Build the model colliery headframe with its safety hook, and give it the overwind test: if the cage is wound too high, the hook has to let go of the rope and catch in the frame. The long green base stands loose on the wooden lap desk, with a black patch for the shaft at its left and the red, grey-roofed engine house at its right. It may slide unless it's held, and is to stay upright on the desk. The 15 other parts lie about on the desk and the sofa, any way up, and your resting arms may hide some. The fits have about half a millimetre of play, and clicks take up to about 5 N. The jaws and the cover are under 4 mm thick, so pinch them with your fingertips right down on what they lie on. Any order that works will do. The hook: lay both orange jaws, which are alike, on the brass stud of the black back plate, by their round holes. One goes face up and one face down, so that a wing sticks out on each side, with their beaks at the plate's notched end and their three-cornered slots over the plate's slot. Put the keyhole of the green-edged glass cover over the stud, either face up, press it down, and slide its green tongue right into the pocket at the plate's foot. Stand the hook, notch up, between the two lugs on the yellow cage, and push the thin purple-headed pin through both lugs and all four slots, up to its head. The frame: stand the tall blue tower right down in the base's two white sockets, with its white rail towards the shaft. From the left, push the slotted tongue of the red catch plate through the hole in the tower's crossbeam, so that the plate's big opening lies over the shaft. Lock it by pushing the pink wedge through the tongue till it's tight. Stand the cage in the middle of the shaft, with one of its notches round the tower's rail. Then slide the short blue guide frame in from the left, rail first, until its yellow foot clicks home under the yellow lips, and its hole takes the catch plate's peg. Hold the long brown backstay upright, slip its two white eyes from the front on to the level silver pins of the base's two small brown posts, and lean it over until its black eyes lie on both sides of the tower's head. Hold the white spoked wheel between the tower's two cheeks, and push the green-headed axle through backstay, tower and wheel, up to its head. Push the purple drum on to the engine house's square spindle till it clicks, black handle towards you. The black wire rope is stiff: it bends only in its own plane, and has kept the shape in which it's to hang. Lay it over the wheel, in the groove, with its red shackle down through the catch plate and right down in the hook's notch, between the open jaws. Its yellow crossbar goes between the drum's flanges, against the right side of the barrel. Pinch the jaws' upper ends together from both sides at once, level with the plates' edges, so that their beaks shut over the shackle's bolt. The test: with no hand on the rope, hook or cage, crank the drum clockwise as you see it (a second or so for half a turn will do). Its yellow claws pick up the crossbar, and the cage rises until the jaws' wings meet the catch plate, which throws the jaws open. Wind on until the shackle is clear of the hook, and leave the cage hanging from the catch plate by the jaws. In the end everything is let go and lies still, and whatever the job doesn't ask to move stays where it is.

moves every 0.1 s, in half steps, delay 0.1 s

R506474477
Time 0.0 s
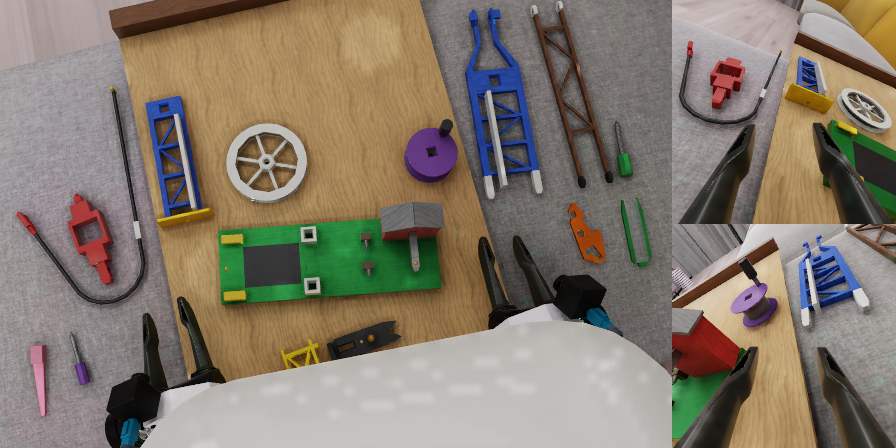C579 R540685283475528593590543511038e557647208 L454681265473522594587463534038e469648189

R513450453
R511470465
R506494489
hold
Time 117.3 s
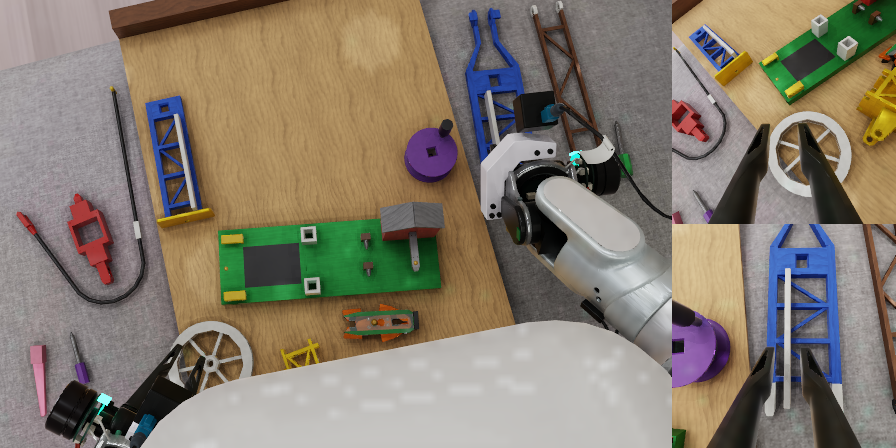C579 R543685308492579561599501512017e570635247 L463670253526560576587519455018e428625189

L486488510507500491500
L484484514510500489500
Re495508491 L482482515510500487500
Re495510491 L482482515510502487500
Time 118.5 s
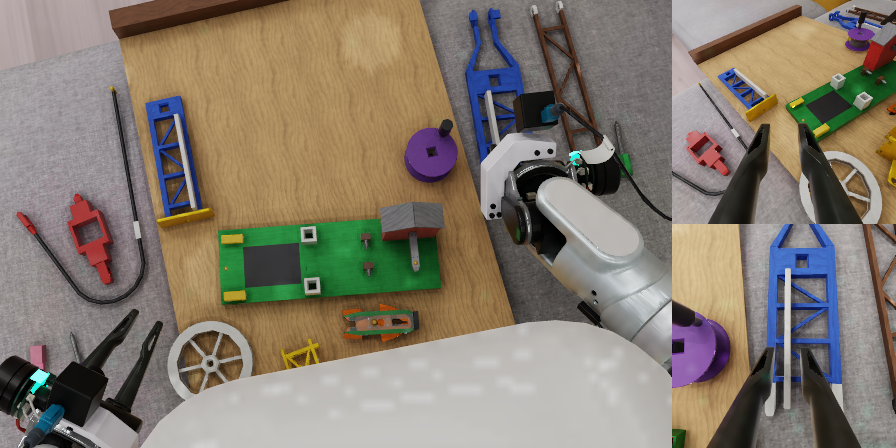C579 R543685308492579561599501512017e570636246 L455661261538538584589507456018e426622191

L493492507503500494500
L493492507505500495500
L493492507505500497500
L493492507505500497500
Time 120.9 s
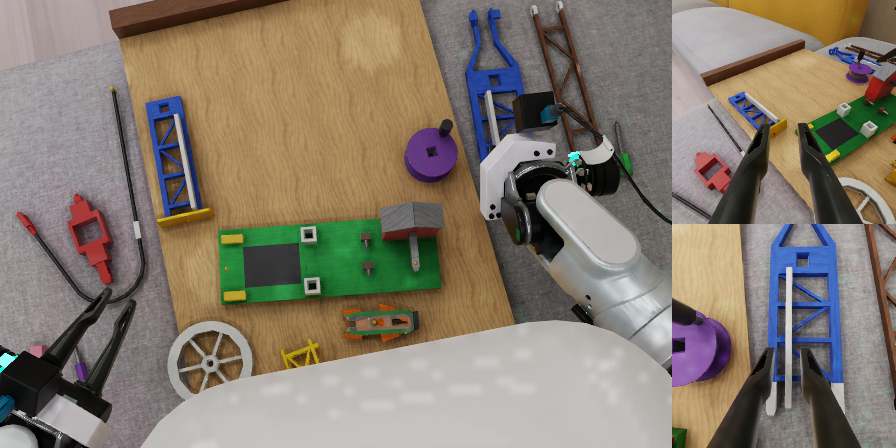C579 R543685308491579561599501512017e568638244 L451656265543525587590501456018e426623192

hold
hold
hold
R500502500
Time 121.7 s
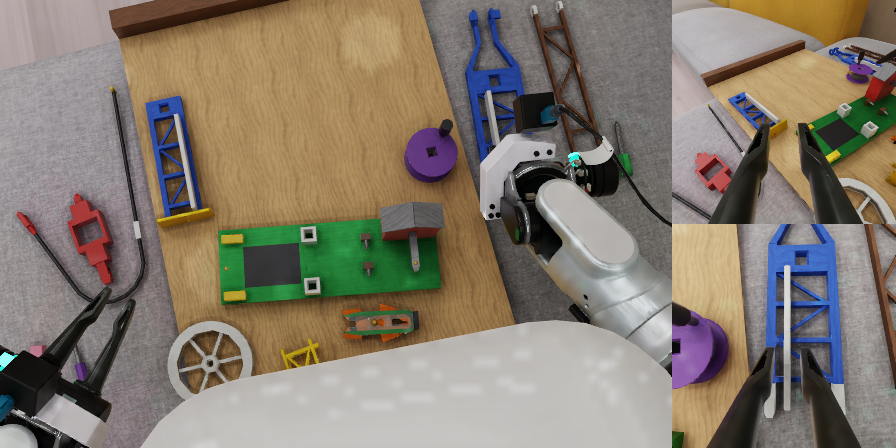C579 R543686308492579561599502511017e567638244 L451656265543525587590501456018e426623192

R499504504
R497504504
R497502504
R498502502
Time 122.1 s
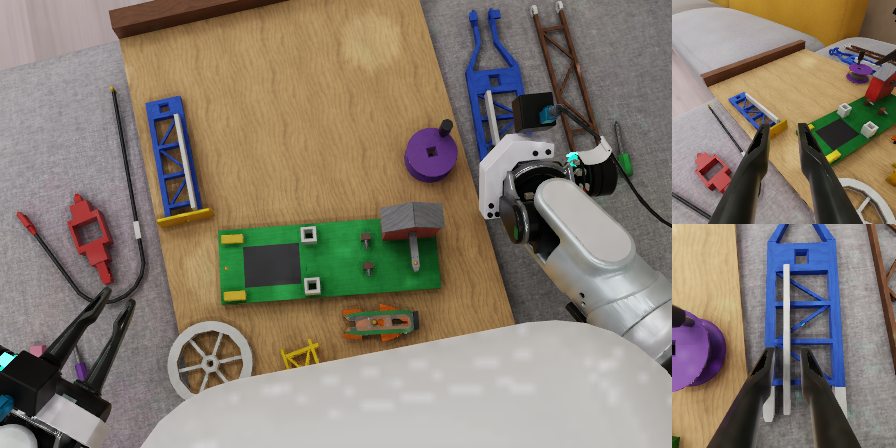C579 R543687308492579561599502511017e567638245 L451656265543525587590501456018e426623192

R500504502
R499504504
R497504504
R497502504
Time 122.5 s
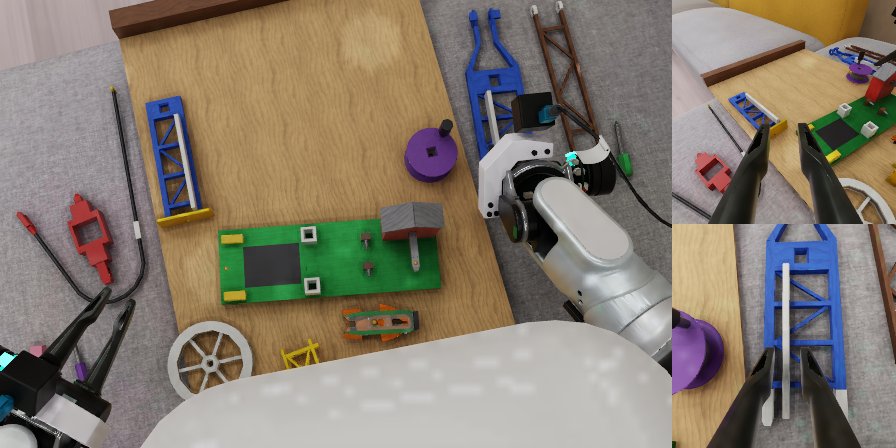C579 R543687309492579561599502511017e566638245 L451656265543525587590501456018e426623192

R498504502
R499504504
R497504504
R497502504
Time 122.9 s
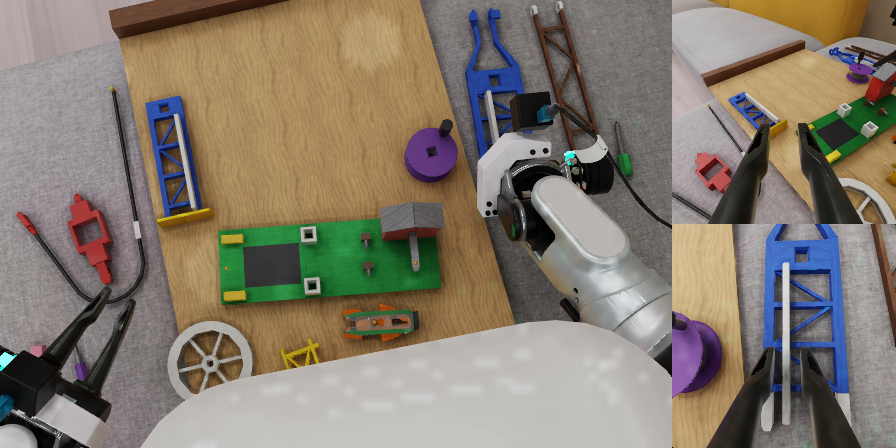C579 R543688309492579561599502511017e565638245 L451656265543525587590501456018e426623192

R498504502
R500504502
R499504504
R497504504
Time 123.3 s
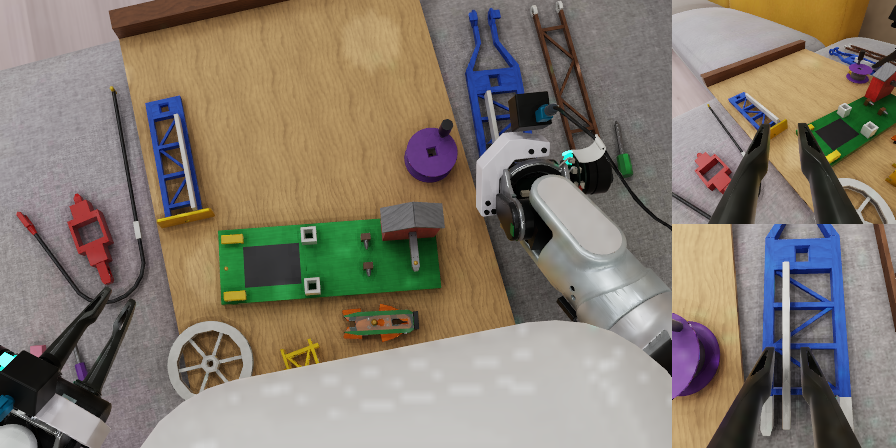C579 R543689309492579561599502511017e564638246 L451656265543525587590501456018e426623192

R497504504
R497504504
R499502504
R498502502
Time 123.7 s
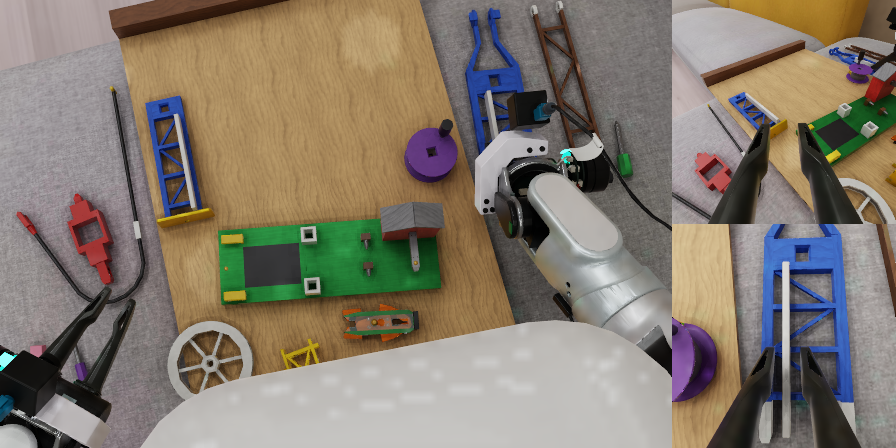C579 R543690310492579561599502511017e563638246 L451656265543525587590501456018e426623192

R498502502500500500483
R498500502500500500483
R500498502500500500495
hold
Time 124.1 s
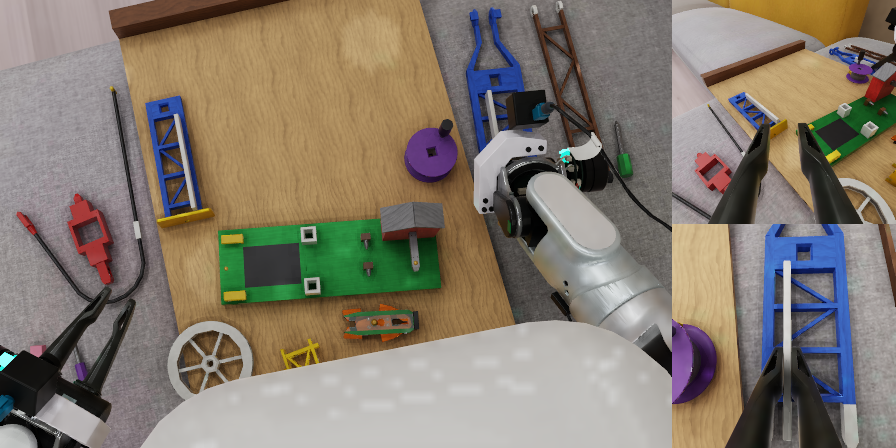C579 R542690310492579561599502511005e562638247 L451656265543525587590501456018e426623192

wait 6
R500488500 L504502499502506500516
R500476500 L509502497504512503516
R502482498 L509502497502510502509
R499482496498494500496 L509502495502512502500
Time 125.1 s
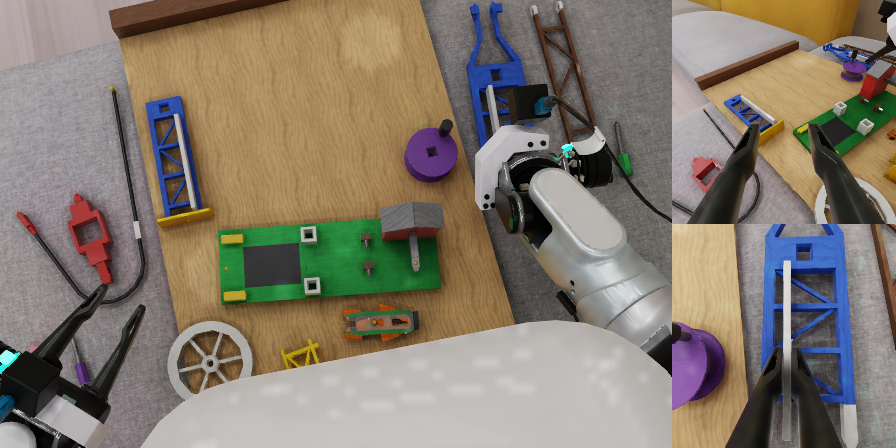C579 R542687311492579561599502511005e564638247 L451656265547525585587502451032e426623193

R497476493498490500496 L511502494503516505500
R499474494498488498496 L511502496503518507500
R497474493496488497496 L511504496503518507500
R499484496498494500496 L507502497504510503500
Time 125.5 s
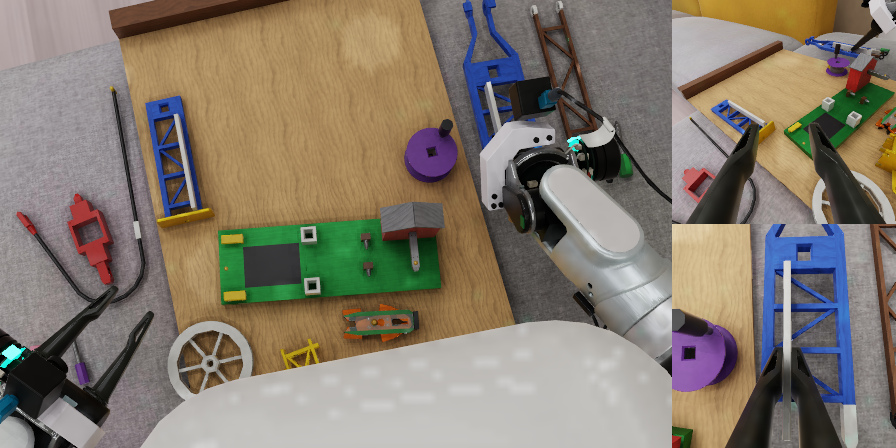C579 R542682309488580558598502518005e568636246 L454657264556525579581506441033e426623194

R497484495498490500496 L507502497502510502500
R495478493496486497496 L511502496503516505500
R495472493496482497496 L511502496503516505500
R493472493496482497496 L511502496503516505500
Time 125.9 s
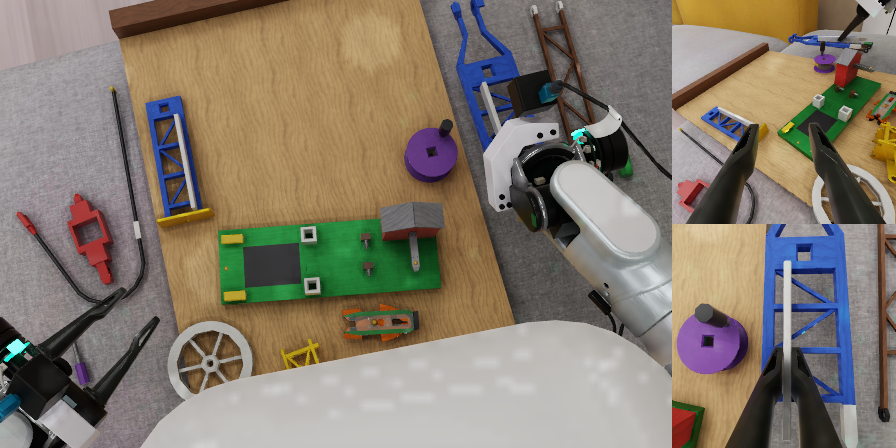C579 R541678308484582555596501527005e572634246 L455657263562525574575510434033e426623195

R497484495498490498496 L507502497502512502500
R497484495498488500496 L509502497502512502500
R495478493496484499496 L511502496503514505500
R495472493496482497496 L511502494505516505500
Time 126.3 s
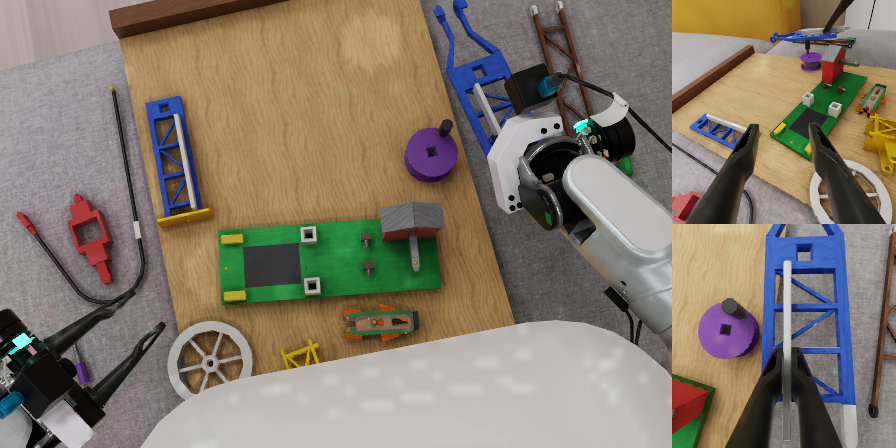C579 R540674307479583551593501536005e574632247 L457657262569526568567513427033e426624196

R493472493496482497496 L511504494503518505500
R497482495498490498496 L509502497501512504500
R495482495498488500496 L509502497503510505500
R493478493496484499496 L511502494503516505500
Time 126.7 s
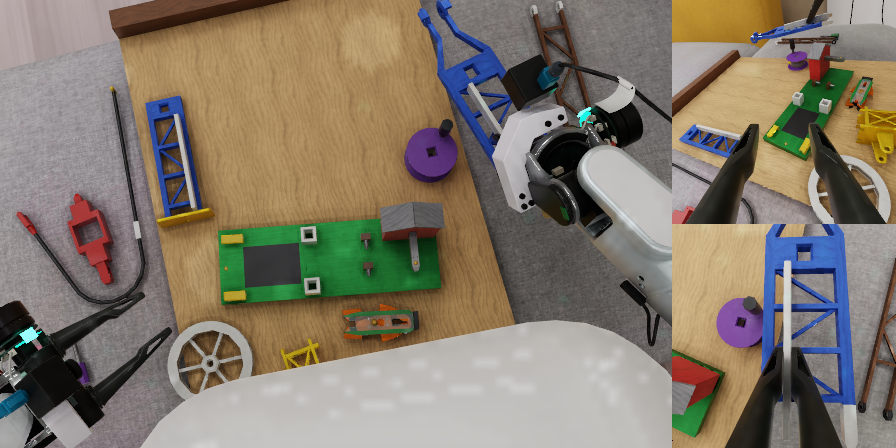C579 R538669305475585547589501546005e577629248 L459658261574527561559517421033e426624198

R495472493496482497496 L511502496503518505500e495492519
R493472493496482497496 L511502496503518505500e495492521
R497482495498490500496 L506502499503510505500
R495484493498488500496 L509502497501512504500
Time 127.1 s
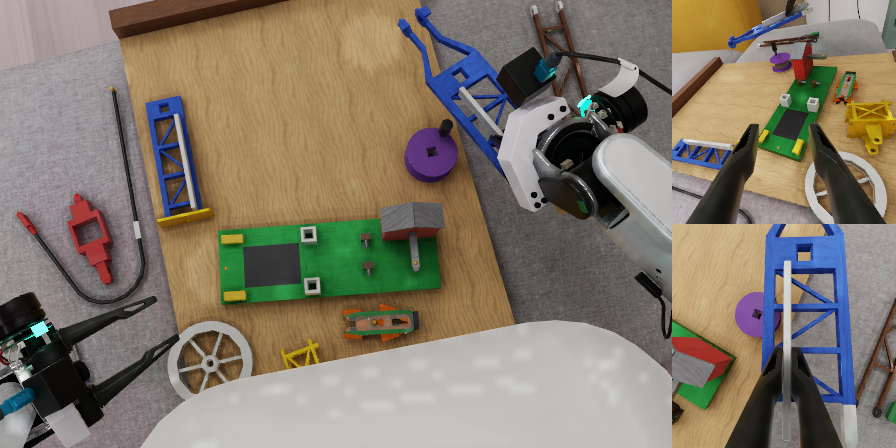C579 R537664304471587541583501556005e578627249 L461658260580528553549521415033e425623201

R492480489496482497496 L511504494503518505500
R488476488496480497496 L513502494505520505500
R490482488496484497496 L511502496503516505500
R490486486496482497496 L511502496503516505500e495490519
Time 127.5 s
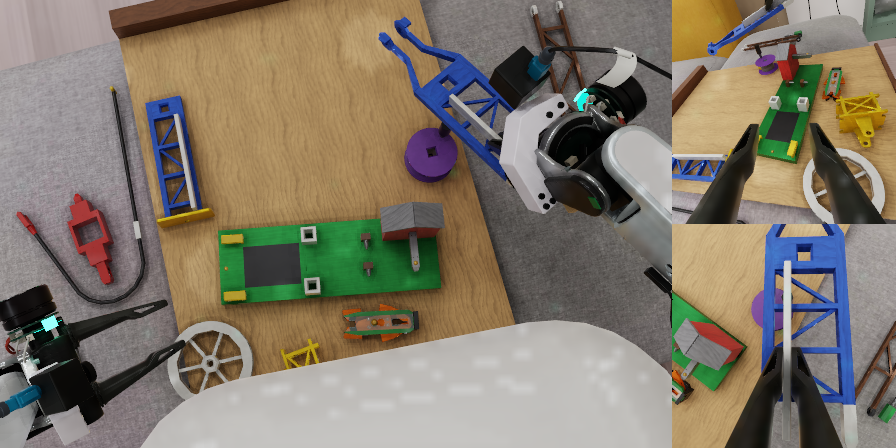C579 R535660301468588535575502566005e579625250 L462659259585530544537525411033e426624203

R487488482496478497496 L513504494503520507500e496488524
R485488480496478497496 L511502494505522507500
R488490486496486499496 L509502495503516505500
R488494486496486499496 L509502497503514505500
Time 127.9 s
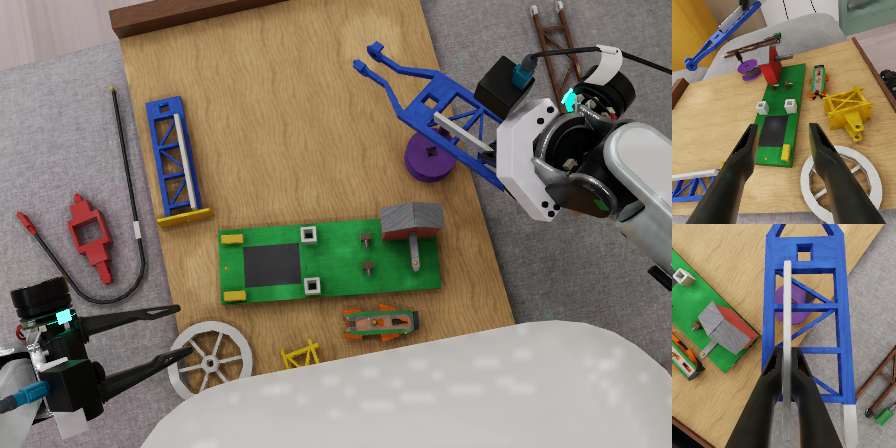C579 R533658297465590527565503576005e580623251 L465659258589533533524529407033e425623207

R485498480496482497496 L511502496503518505500
R481498477496480497496 L513504494503520505500
R483498479496482499496 L511504494503516505500e499488522
R483500479496484499496 L511502496503516505500e497486522
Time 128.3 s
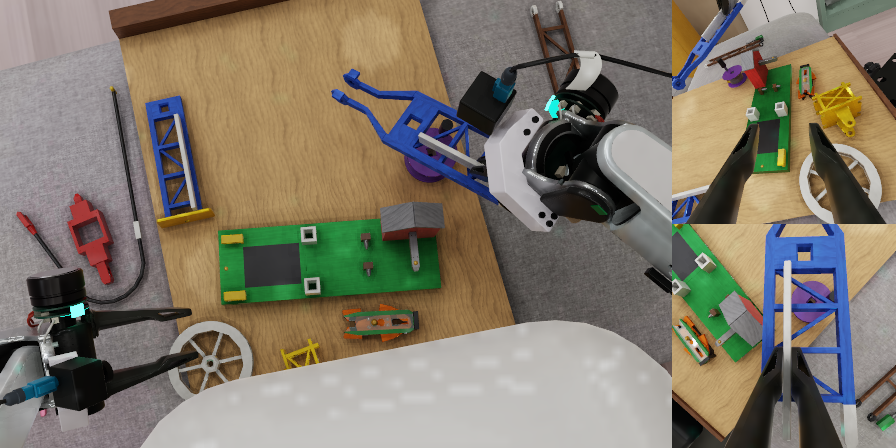C579 R530657293463591520556504583005e579623251 L467660257591535522511531406033e426623210

R481502479496482497496 L509500495503518507500
R479502477496482497496 L511502496503518505500
R481502477496482499496 L511502494503516505500
R488502484496488499496e501490508 L509502495502510502500
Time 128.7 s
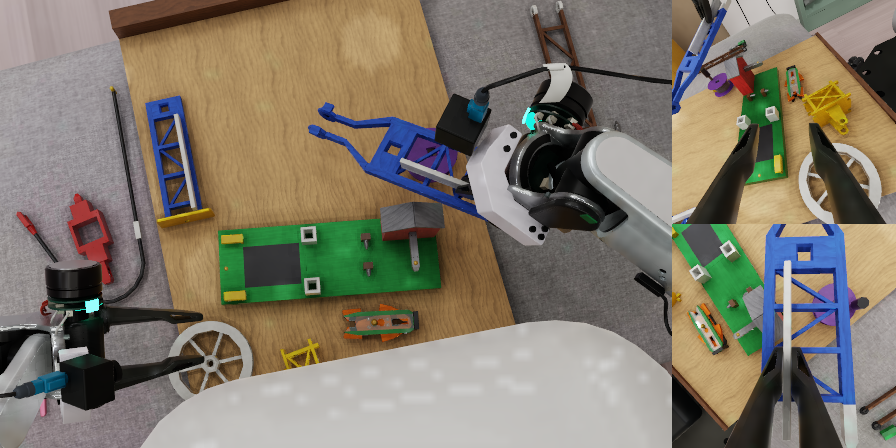C579 R526658289463592513545506589005e578623252 L468660256591539512498534406033e426621214

R488502484496488499496e499488510 L509502495502512502500
R485502482498484498496 L509504495503516505500e501488522
R481502477496482499496 L511502496505518505500e502486525
R481502477496482499496 L509500495505518507500
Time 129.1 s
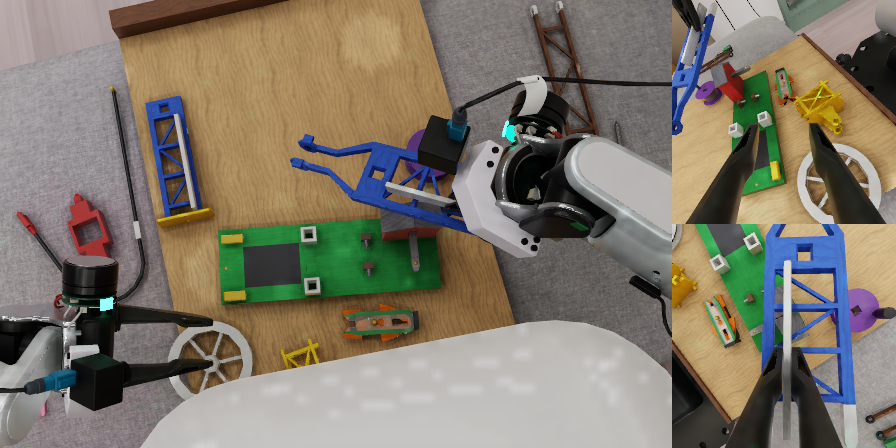C579 R524658285463593506536508593005e577622253 L470661255591541504488536407033e427620216

R488502486498488500496 L507502497501512504500
R486502486496488497496 L509502495502512502500
R483502479496484497496e492490511 L509504493503516505500
R481502477496482499496e492488513 L511502494503518505500
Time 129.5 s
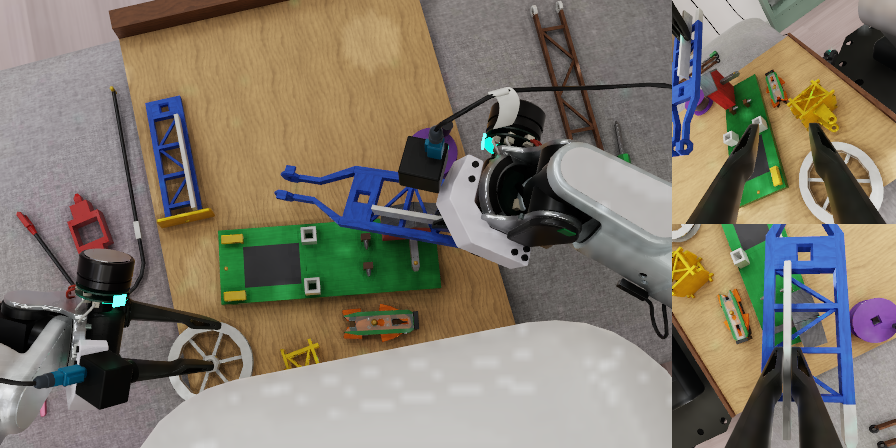C579 R521659281464593500526510596005e576622254 L472661254590544496478537410033e427619219

R483502479496482497496 L511502496503518505500e506488525
R486502486498488500496 L507502497502512502500e503486521
R488502484498488500496 L507500497503512505500
R485502480496484499496 L509502495503516505500
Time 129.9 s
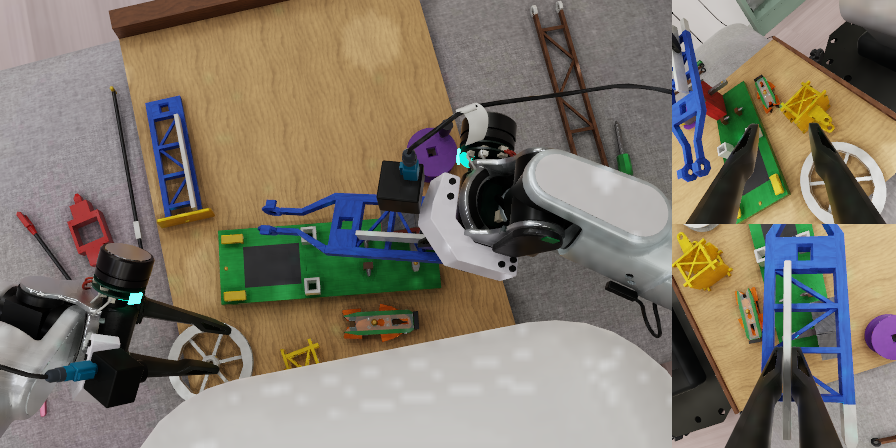C579 R518659277465593494516512598005e574621256 L473662253587547488467538414033e428618223

R482502475494482499496 L511502494503518505500
R481504477496482497496e486488514 L511504494503518505500
R486502486498488500496e492484513 L509502495502512502500
R488500488498490500496 L507502497501512504500
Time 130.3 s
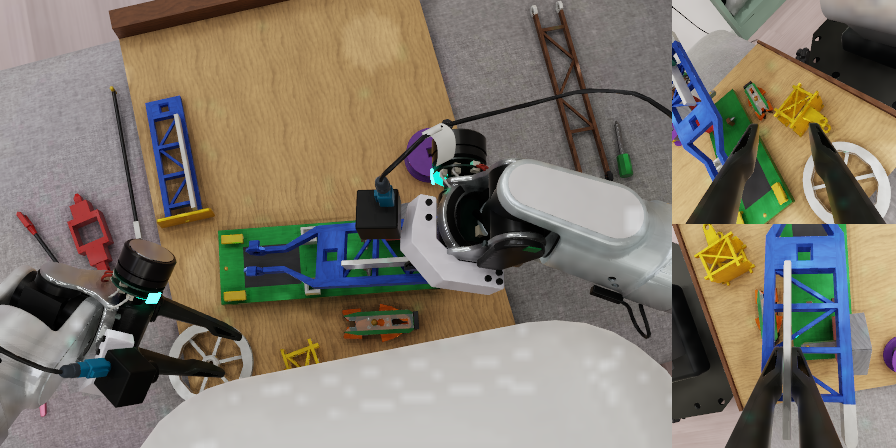C579 R514660273467594487504515599005e572621258 L475662252584550479457539419033e430617225

R485502482496486497496 L507504493503516507500e507486521
R481504477496482497496 L509502493503518505500e509484524
R481504477496482499496 L509502495503518505500
R488502484496488499496 L507502497501512504500
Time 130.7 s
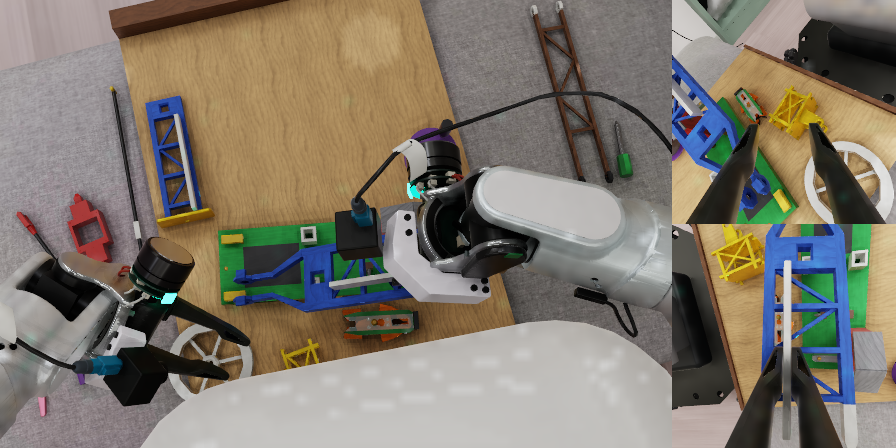C579 R511660269470594481494518598005e569620259 L476663251579554471447539425033e431616229

R488500484496488499496e488484512 L507502495501512504500
R485500480496484497496e483482516 L509502493503516505500
R483500479498482498496 L511502494503520505500
R481500479496482499496 L511502494503518505500
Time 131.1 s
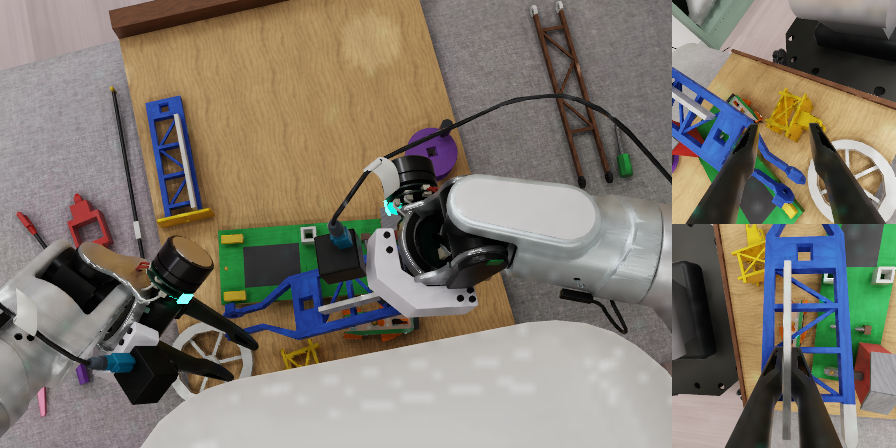C579 R509661265474593476484521597005e566619261 L478663250574557465438538431033e433615231

R488500486496488499496 L507502495502512502500e509486518
R490498486498490500496 L507502495502512502500e509486518
R488496484498488498496e484484512 L505502497503512505500
R486496484496486497496e480480513 L507502495503512505500
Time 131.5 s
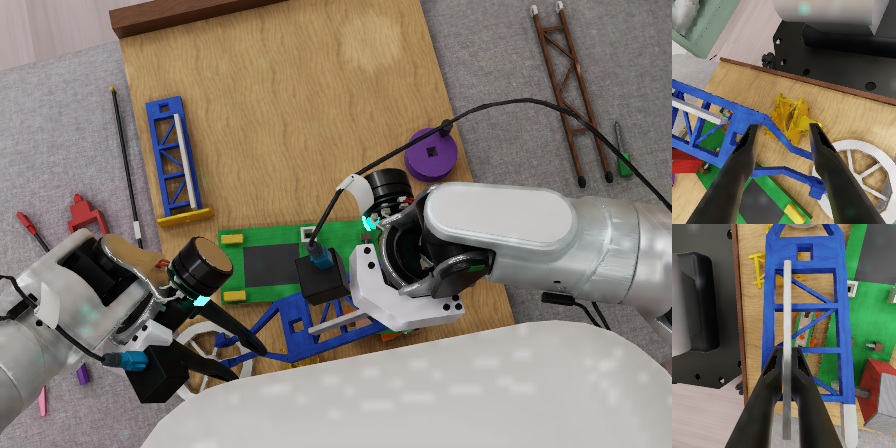C579 R506660261477593471476523594005e563619262 L479663250569560459431538438033e435613234

R488494488498488500496 L507502495501514504500
R490496486498488500496 L507502497501512504500
R490496486498488500496 L505502497502510502500
R493498493498492500496 L503502496502508502500
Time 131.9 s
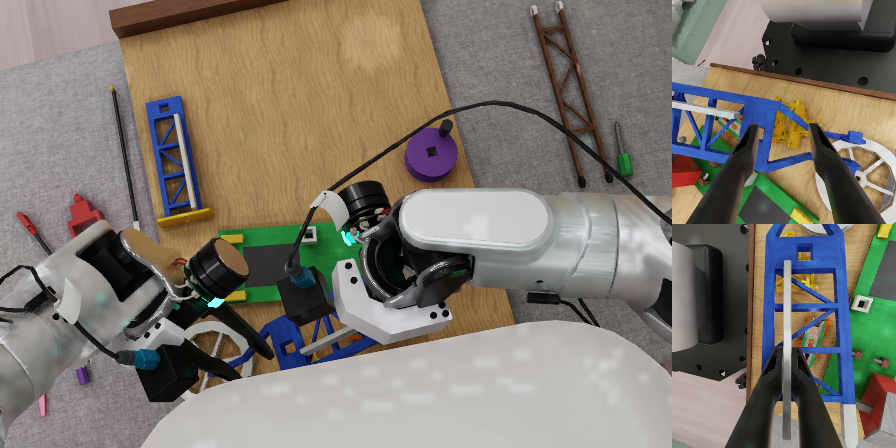C579 R504659258480593468468525591005e559616264 L480664249564562455425537445033e436613236

R493496493498494500496e489484506 Le506488511
R493496493498494500496e489482508 Le507488509
R493496495500494500496
R495496493500494500496
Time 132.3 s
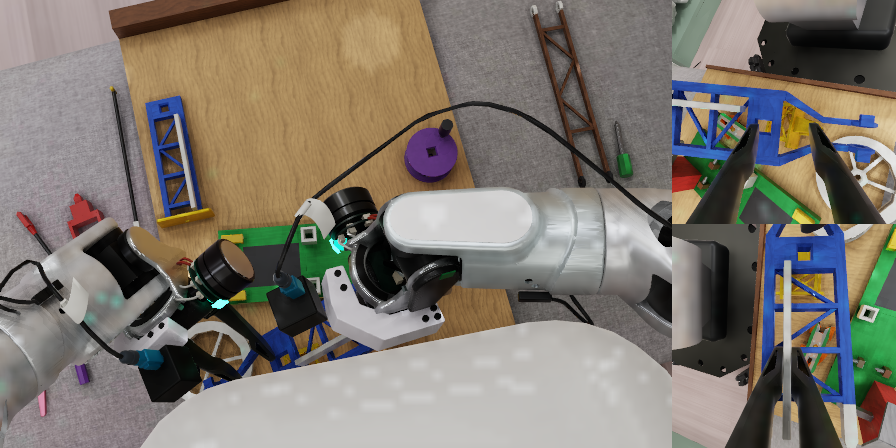C579 R503659257482592466464526589005e557614265 L480664249562563454424536446033e437611238

R495496493498494500496
R495496493498494500496
R495498495
R495498495500496500496
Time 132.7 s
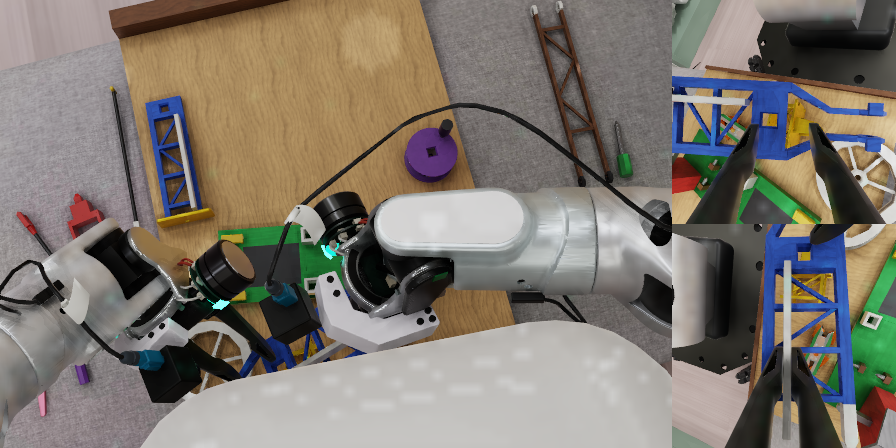C579 R502658256484592464461527588005e556614265 L480664249562563454423536447033e437611238

R497498495498496500496e491484505
R497498495498496500496e491482505
R496498497500496498496 Le505490507
R497498495 Le505490509
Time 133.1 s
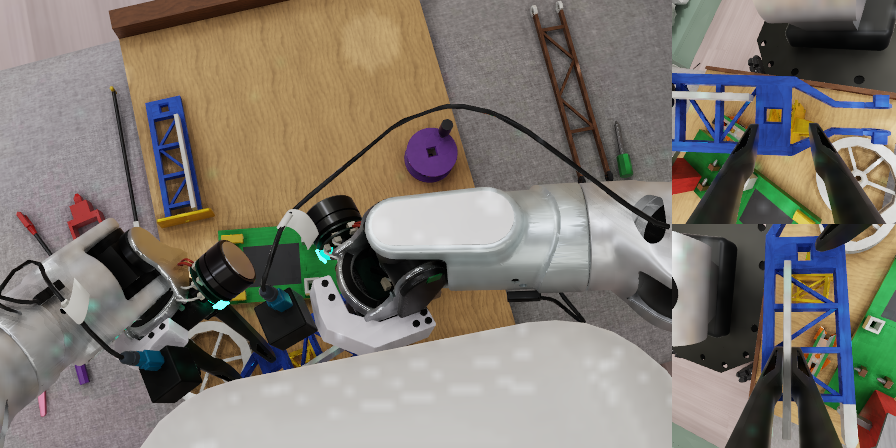C579 R501658255485592463459528587005e555612266 L481664249562563453424536447033e437611238

R497498495500496500496
R497498495
R497498495500496500496
R497498495498496500496
